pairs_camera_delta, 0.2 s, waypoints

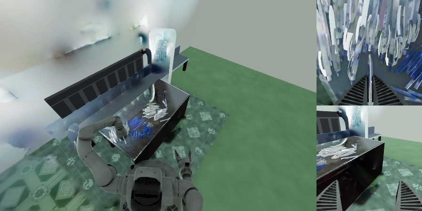R 216 407 1169, 3 -46 89, 100 4 -2, 119. L -363 356 1389, -2 65 76, 88 -35 32, 8. Camera 1316, 2 -64 -76

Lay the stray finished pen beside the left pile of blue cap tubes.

L: position x=+1 y=-1 z=-4 rotation rx=-0.1 ry=+0.1 rz=+0.1 grip=-8
